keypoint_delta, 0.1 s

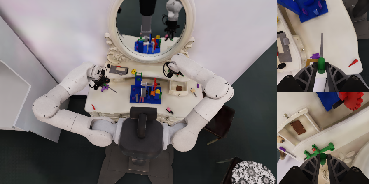R 274 1009 712, 11 93 36, -80 -13 58, 12. L -245 1012 601, 11 98 19, -33 21 -92, 15. Camera 1242, 1 88 47, 100 -1 0

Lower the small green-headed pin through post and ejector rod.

R506497496489499505510502492 L500500500505497514495503487
